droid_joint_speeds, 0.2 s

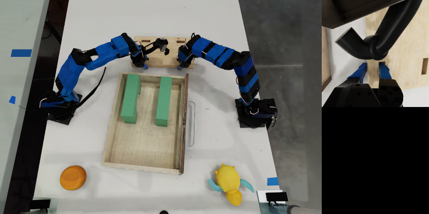R joints 43 38 -25 63 -49, 191 -80 20, 15 19 -97, 99 -2 15, 21. L joints -49 48 -41 66 59, 190 52 19, 18 -25 -95, -98 -5 -17, 22. Camera -252 -31 635, 39 2 -92, 4 -100 -1

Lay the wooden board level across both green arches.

[-0.06, -0.12, -0.02, 0.14, -0.05, 0.98, 0.02, -0.13, -0.03, 0.14, 0.02, 0.98]
